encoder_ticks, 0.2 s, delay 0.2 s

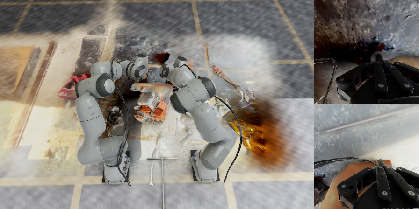R joints -132 -38 147 -110 45 127 -157, 542 -91 35, -19 21 -96, -58 -81 -6, 0. L joints 16 46 -37 -100 26 119 143, 551 128 25, -29 3 -96, 9 -99 -6, 0. Camera -193 16 1232, 46 0 -89, -2 -100 -1
544,1620,3717,795,2556,3489,258,0,2230,2567,1628,906,2348,3400,3670,0

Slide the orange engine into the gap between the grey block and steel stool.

550,1632,3721,777,2560,3489,253,0,2239,2551,1618,875,2336,3401,3667,0
